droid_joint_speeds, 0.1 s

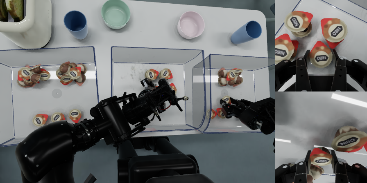R joints 61 -54 -33 102 -80 -9 -22, 301 -314 20, 48 12 -87, -24 97 0, 40. L joints -61 12 8 -78 100 -27 10, 349 0 22, 24 -44 -87, -88 -48 0, 50. Camera 302 195 709, 7 -16 -98, -3 -99 16

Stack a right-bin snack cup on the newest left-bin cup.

[0.02, -0.04, 0.00, 0.03, 0.00, 0.03, 0.01, 0.72, -0.14, 0.25, -0.09, -0.41, -0.15, -0.18, 0.12, 0.43]
